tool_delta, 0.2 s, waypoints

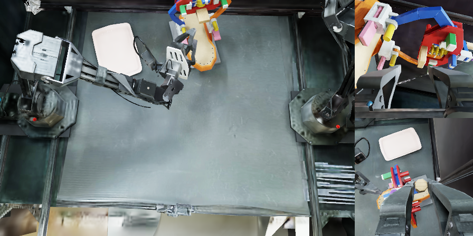R 71 559 605, -70 71 2, 5 1 100, 17. L 56 738 471, 38 4 92, -17 -98 12, 43. Camera 937, 1 96 28, 100 -1 0

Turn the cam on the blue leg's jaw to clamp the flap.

R500500499500500500483 L497512503496487519501
